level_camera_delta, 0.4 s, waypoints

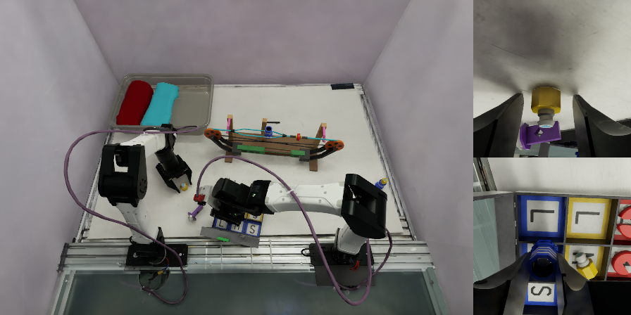R -43 871 282, -50 86 10, 21 1 98, 24. L -223 928 425, 10 99 -13, 81 0 59, 47. Camera 944, -2 86 51, 100 2 0

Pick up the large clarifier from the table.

R478489500503503508476 L500500500501499500501
